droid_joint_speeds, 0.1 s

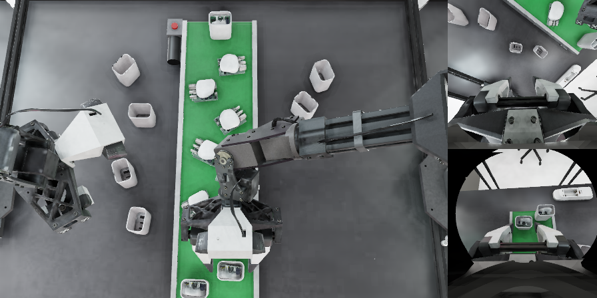R joints -3 30 5 -130 -68 65, -138 -22 77, -70 1 -71, 2 100 0, 56. L joints -6 -18 37 0 71 -37, -25 219 154, 1 0 -100, -86 -50 -1, 56. Camera -155 -24 817, 28 2 -96, 0 -100 -2

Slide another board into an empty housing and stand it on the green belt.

[-0.07, -0.19, -0.06, -0.09, -0.22, 0.15, 0.08, 0.00, 0.00, 0.00, 0.00, 0.00, 0.00, 0.11]
